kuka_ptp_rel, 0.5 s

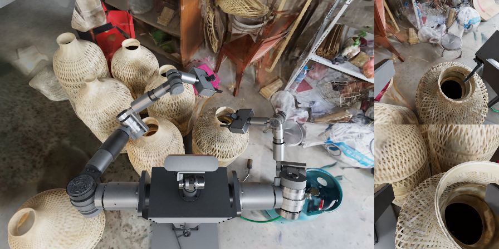R joints 133 -61 -96 -102 74 95 -27, 479 -231 688, 39 69 -61, 87 -50 0, 80. L joints -159 -107 144 -75 -50 67 -4, 575 -157 894, 29 -77 -57, -94 -34 -1, 79. Camera -142 29 1736, 49 -2 -87, -1 -100 2

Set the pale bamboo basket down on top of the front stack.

R: PTP_REL {A1 -0.34, A2 6.82, A3 10.14, A4 -3.95, A5 9.48, A6 8.30, A7 1.72}
R: GRIP(79.7)
L: GRIP(80.0)
